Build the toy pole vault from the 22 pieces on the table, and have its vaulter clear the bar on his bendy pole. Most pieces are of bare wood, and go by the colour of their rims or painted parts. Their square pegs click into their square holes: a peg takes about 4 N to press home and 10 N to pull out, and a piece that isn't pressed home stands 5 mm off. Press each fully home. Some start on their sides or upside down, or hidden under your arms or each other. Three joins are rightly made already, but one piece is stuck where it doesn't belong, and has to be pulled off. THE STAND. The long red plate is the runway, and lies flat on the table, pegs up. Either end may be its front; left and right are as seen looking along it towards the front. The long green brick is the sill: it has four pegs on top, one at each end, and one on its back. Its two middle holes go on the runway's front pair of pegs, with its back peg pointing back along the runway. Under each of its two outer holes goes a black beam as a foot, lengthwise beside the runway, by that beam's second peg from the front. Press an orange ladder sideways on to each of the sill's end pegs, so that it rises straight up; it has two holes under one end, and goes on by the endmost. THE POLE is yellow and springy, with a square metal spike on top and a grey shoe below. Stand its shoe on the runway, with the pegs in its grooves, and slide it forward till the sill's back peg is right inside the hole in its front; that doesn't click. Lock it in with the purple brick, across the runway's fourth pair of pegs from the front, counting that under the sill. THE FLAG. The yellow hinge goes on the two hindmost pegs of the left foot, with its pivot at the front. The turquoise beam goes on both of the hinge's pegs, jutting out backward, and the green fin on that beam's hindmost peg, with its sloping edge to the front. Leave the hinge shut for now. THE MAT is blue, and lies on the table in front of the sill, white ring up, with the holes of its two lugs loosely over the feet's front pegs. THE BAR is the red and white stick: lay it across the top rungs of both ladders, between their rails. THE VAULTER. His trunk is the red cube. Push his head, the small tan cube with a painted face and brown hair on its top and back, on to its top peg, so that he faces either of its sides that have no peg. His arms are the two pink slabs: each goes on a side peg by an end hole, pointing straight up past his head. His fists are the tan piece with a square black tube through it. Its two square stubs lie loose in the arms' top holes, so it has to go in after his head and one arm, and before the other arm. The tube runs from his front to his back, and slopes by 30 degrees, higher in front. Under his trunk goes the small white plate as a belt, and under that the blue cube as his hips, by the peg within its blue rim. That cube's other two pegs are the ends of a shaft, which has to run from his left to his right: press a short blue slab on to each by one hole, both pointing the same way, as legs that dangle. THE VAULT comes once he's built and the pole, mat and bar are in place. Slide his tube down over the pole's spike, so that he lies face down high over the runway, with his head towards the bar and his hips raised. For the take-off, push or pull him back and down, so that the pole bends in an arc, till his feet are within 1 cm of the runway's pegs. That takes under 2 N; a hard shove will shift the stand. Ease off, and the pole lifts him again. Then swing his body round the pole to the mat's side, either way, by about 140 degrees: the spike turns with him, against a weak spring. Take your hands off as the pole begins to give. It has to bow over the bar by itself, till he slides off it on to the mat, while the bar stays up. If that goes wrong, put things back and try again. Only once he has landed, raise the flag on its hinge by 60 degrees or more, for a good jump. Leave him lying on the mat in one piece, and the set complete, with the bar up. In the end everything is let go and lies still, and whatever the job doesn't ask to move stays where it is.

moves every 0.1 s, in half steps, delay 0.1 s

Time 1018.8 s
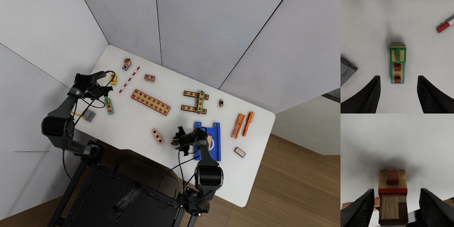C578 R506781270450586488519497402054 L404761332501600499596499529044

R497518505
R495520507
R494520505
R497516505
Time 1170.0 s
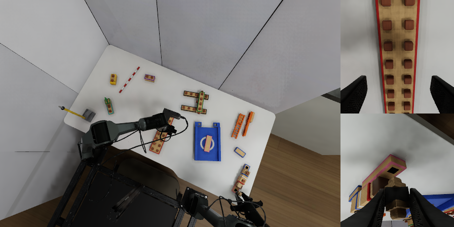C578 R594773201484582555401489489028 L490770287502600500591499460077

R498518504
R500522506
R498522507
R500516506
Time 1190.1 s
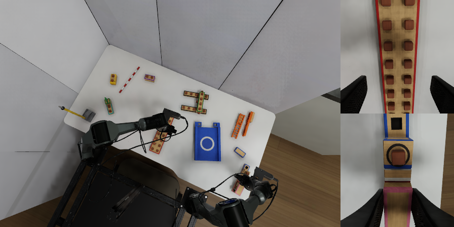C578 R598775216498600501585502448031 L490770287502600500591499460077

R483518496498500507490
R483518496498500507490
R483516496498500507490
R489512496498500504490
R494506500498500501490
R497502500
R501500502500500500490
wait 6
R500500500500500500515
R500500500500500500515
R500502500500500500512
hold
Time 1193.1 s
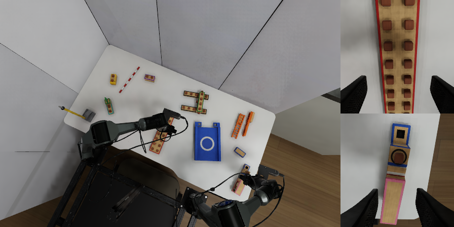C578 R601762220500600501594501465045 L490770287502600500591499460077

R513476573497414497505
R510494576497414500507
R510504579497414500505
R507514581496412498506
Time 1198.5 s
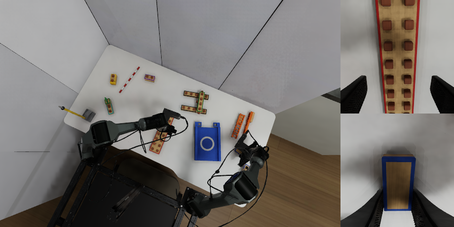C578 R606787250502600500564499577031 L490770287502600500591499460077

R500430497500504500490
R501402489503524497490
R500382479503546497490
R498386470503566497490
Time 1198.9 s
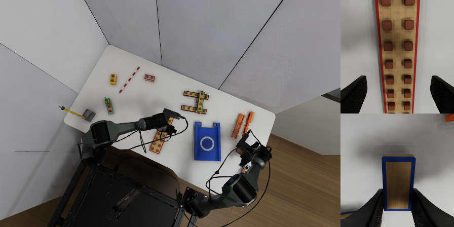C578 R605779250501600499568500573031 L490770287502600500591499460077

R499396462503578497490
R498412457504584499490
R495424454503588500490
R494436453503588500490
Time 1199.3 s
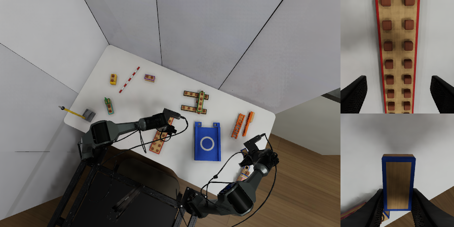C578 R604765245501600499592499539031 L490770287502600500591499460077

R489446451503588500490
R490456448501586502490
R491464447501586502490
R496484446501584502490
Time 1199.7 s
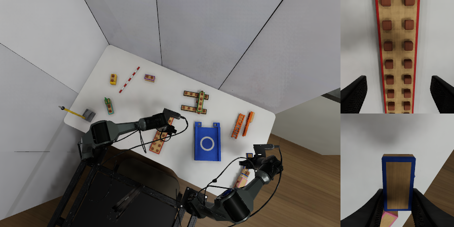C578 R603758239500600499600499492031 L490770287502600500591499460077

R499502443503582500490
R504520452502558499490
R510530462503536497490
R513526475503516495490
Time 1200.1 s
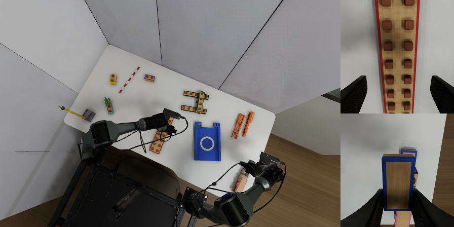C578 R601760232497600497589501454031 L490770287502600500591499460077

R513526481503508495490
R510524484503504495490
R508524485
R508514491
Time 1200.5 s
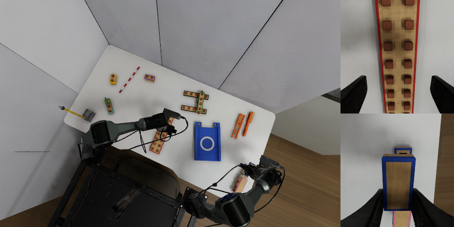C578 R603766229498600498587500450031 L490770287502600500591499460077

R506504495
R505498496
R505496496
R503496497
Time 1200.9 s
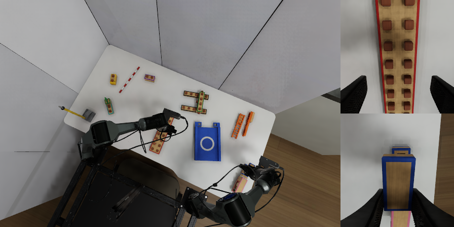C578 R603767228499600498586500450031 L490770287502600500591499460077

R502496496
R502494496
R502494496
R503494497
R503494497
R503494497
R503494497
R503494497
R503494497
R502494499
R502494499
R502494499
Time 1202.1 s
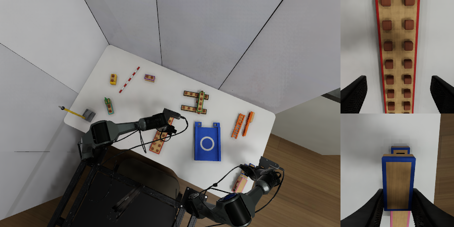C578 R603768228499600498586500450031 L490770287502600500591499460077

R503494500
R501492502
R501492502
R501492502
R503492500
R501492502
R501494502
R500494500
R502500499
R503506497
R503506497
R503506495
R503508495
R503510495
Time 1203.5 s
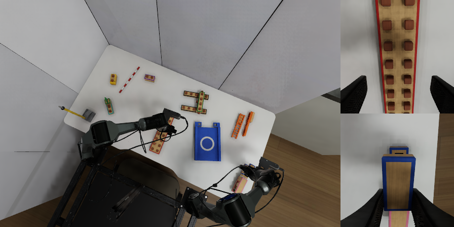C578 R604768227500600499586500449031 L490770287502600500591499460077

R500514494
R499512496
R500510497
R500506497
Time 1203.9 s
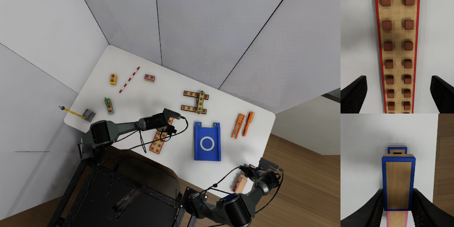C578 R604769227500600499586499450031 L490770287502600500591499460077

R500506497
R500504500
R500504500
R500504500
R500504500
R500504500
R500504500
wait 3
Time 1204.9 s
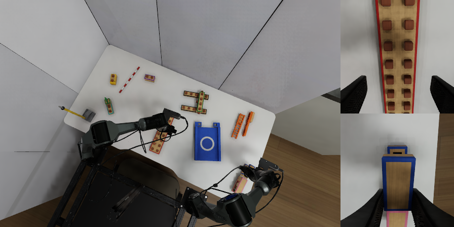C578 R604770227500600499586500450031 L490770287502600500591499460077

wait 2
R502502499503502500490
R500506497
R502508496
R499510496
R497512497
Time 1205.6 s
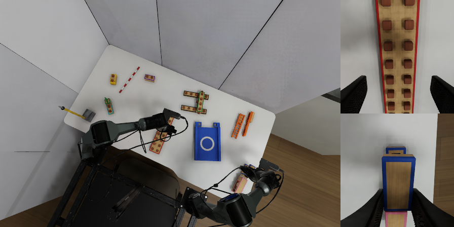C578 R604771226500600500586500449031 L490770287502600500591499460077

R497514497
R497514497
R496514498
R495512497
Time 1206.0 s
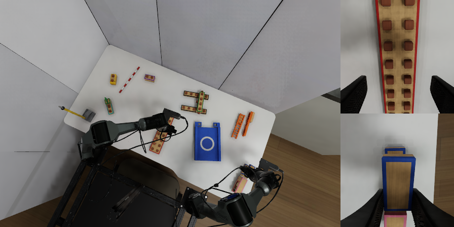C578 R605772226500600500586500449031 L490770287502600500591499460077

R495512497
R493512495
R493512495
R493512495
R493512495
R493512495
R493510495
R497498497
R502484499
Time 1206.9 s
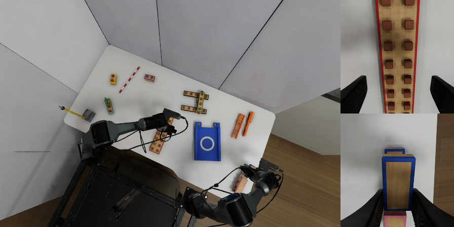C578 R605772227501600501586500449031 L490770287502600500591499460077

R495480504
R489474509497498503490
R486472512
R489466512
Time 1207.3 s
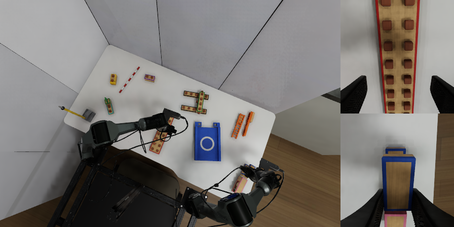C578 R604771227499600500586501449031 L490770287502600500591499460077

R494470508
R498474504
R500480503
R501482502
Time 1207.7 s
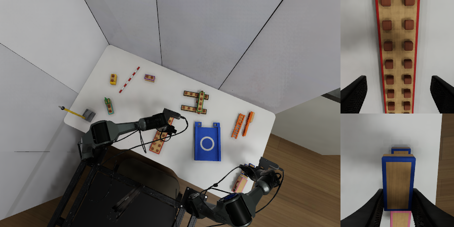C578 R603769228498600500586501449031 L490770287502600500591499460077

R501482502
R501482502
R501482502
R501482502
R500486500
R500492500
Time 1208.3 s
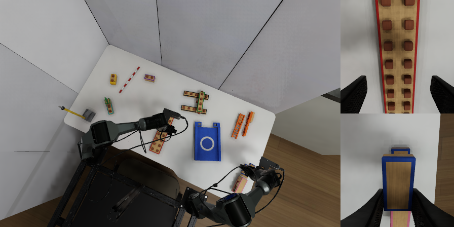C578 R603768228499600500586501449031 L490770287502600500591499460077

R498496501
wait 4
R500502497
R502508496
R502510493
R502514493
R501518492
R499522490
R499520490
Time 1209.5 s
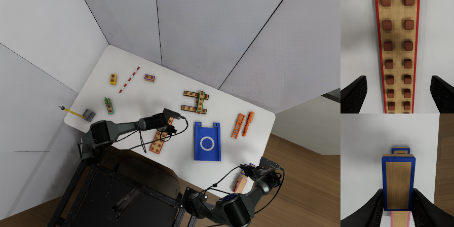C578 R603767228499600500586500449031 L490770287502600500591499460077

R499518493
R500516494
R500516494
R500516494
R500516494
R500516494
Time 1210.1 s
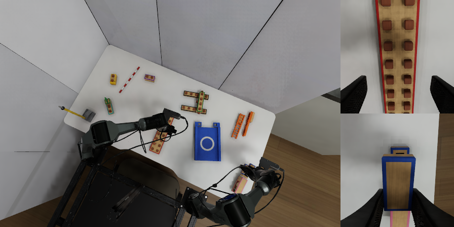C578 R603768228500600500586500449031 L490770287502600500591499460077

R499512496
R497508497
R499504498
hold
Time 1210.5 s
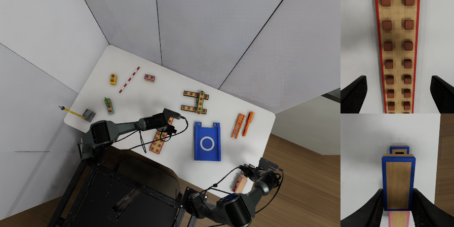C578 R603769227499600500586501449031 L490770287502600500591499460077

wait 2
R502504499
R500506497
R502506496500502500490
R500506497
R502506499
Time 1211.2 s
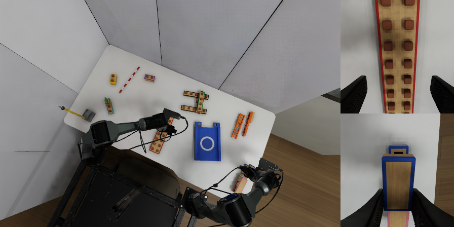C578 R604770227499600500586500449031 L490770287502600500591499460077

R502504499
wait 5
R500502500
R502504499
R500504497
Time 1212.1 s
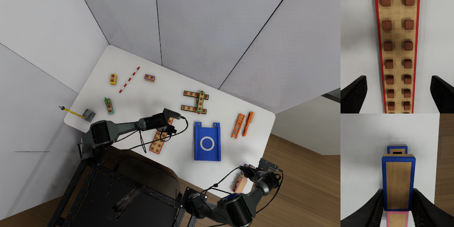C578 R604771226499600500586500449031 L490770287502600500591499460077

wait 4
R500502500
hold
hold
R500502500
R500506500
R500508500
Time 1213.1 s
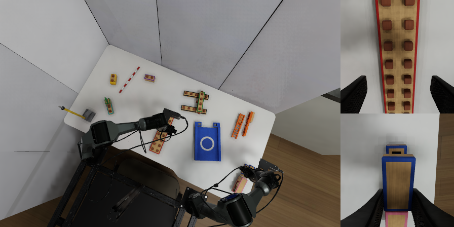C578 R604772226499600500586500449031 L490770287502600500591499460077

R500510500
R498512501
R497510500
R497504500
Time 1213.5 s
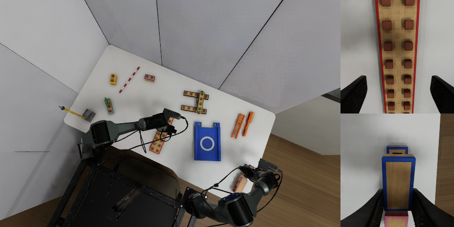C578 R604773226500600500586500449031 L490770287502600500591499460077

hold
hold
R494510500
R490516495498500504490
R488524495498500507490
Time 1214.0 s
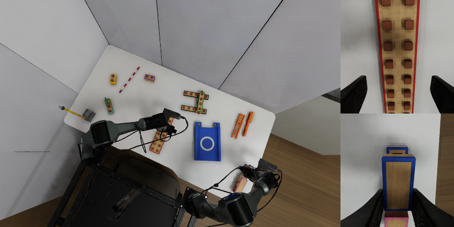C578 R604773226500600500586500449031 L490770287502600500591499460077

R483528493497500508490
R483526493497500508490
R483520493497500508490
R482522492497500508490
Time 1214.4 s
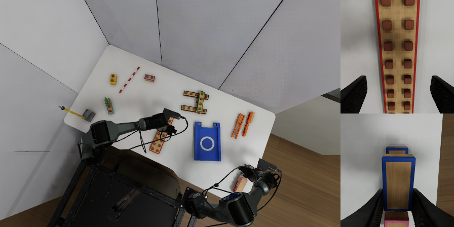C578 R604774226500600500586500449031 L490770287502600500591499460077

R482522492497500508490
R482522492497500508490
R488514495498500507490
R495508497500500503490
R499504498
R500500500500500500490
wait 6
R500500500500500500515
R500500500500500500515
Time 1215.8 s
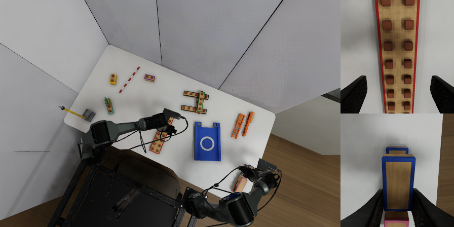C578 R604774226499600500586500449032 L490770287502600500591499460077

R500500500500500500512
hold
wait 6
R500476500 L487486522500498497500
R499454498 L473472542500498494500
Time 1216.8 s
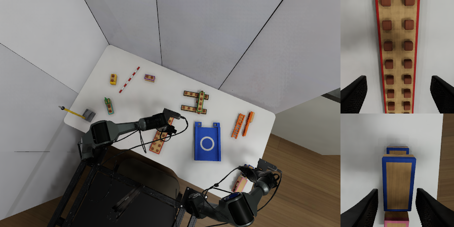C578 R604774226499600500586500449045 L490770287502600500591498459077

R500422524502498499500 L448454568504496489500
R500400552502494496500 L430444587505494488500
R495406592503490492500 L415438592508494485500
R485424618503490492500 L411438590510496484500
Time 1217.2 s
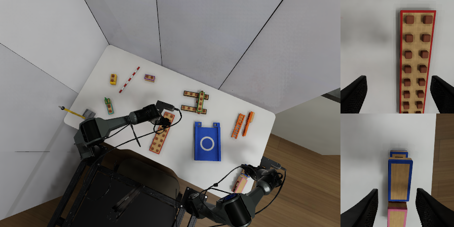C578 R605765231501600501587500451045 L481762298507600502592494462077

R475442630505490493500 L402440582513496484500
R467454634505490493500 L396442576513496484500
R456470633505490496500 L391444567517496486500
R449476631505490496500 L388446560518496487500
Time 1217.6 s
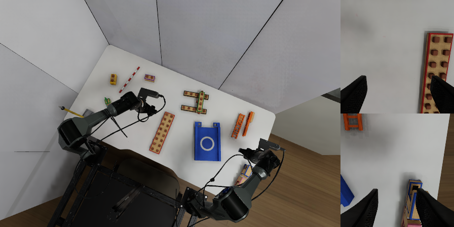C578 R601756253506600505591497458045 L465751312516598509593489464077

R438480627506490495506 L381450549521494487500
R433482624507490496506 L376452540522494489500
R424486621507492496505 L370456530526494493500
R419488617509492498500 L368458521527494495500
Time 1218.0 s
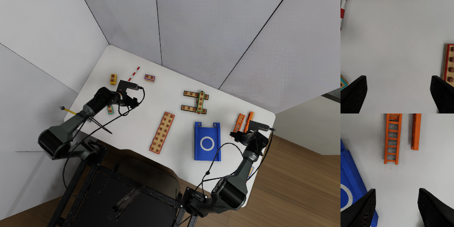C578 R591754275508599510594496465051 L444741320521595521593487466077

R410490610507492499500 L366464507531492500500
R406490605507492499500 L367466499533492501500
R399494600507492499505 L365472484535490507500
R394498594507492499505 L366476476536490511500
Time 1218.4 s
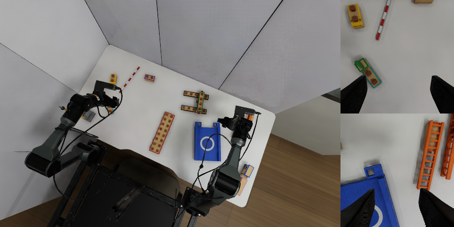C578 R577754294508599515596497471053 L421735321520590539595492469077

R388502588508492501500 L413488482525492508500
R386504585508492501500 L461496491512498505500
R386514582511492501500 L493500501
R385520581511492501500 L498502504
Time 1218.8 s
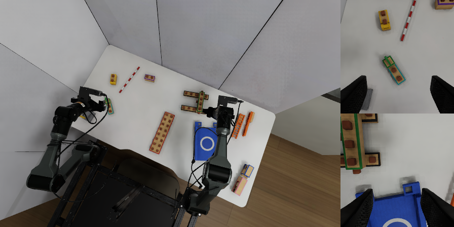C578 R558756308506598518597498477057 L407732318515585550596500472077

R410536570511494501500 L500502503
R436550560508498501500
R467532539507500499500 L500502503
R490510522507502499500 L500502503
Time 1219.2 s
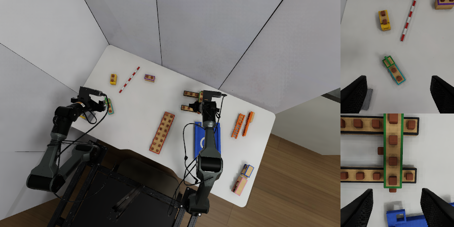C578 R543765317504598521598500481057 L407732318515585550596500472077

R499490514507502499500 L500502503
R501486510 L500502503
R501486507 L500502503
R500486506 L500502503
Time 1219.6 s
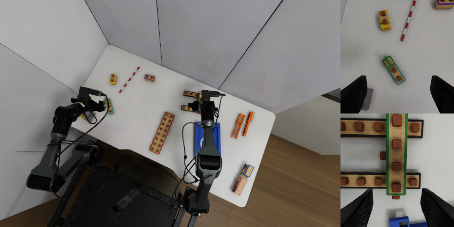C578 R542767319504597523598500481057 L407732318515585550596500472077

R500486506
R498486507
R500486506
R500486506
R500486506
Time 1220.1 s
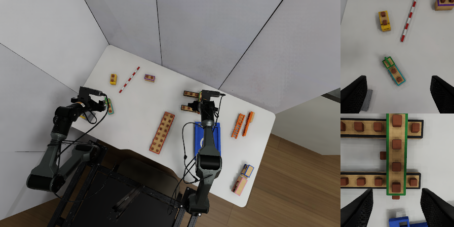C578 R542767319504597523598500481057 L407732318515585551596500472077

R501486507
R501486507
R500488506
R500488506
R501488507
R502488506
R501486507
R500486506
R500486506
R501486507
R502488506
R502488506
R500488506
R500488506
R502510509
R503530513
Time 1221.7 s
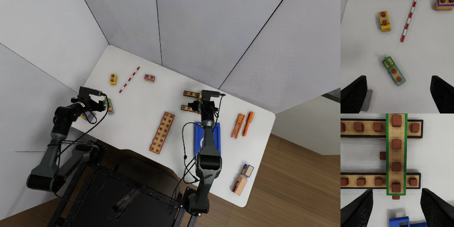C578 R542767319504597523598500481057 L407732318515585551596500472077

R503536510
R502542509
R502538509502502499500
R502530509
